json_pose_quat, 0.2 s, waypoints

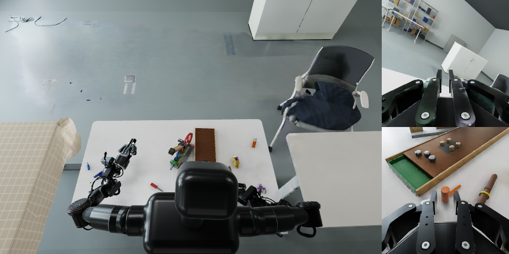R 254 -216 31, 61 61 -50, 71 -71 0, 30. L 469 334 171, 95 -31 0, -27 -83 50, 13. Camera -134 13 1267, 54 -1 -84, 1 -100 2
{"right": {"position": [0.254, -0.216, 0.031], "rotation": [0.188, -0.801, -0.332, -0.461], "gripper": 0.030}, "left": {"position": [0.469, 0.334, 0.171], "rotation": [0.286, 0.702, 0.075, 0.648], "gripper": 0.013}}

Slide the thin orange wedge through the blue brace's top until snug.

{"right": {"position": [0.258, -0.211, 0.027], "rotation": [0.188, -0.802, -0.330, -0.460], "gripper": 0.031}}
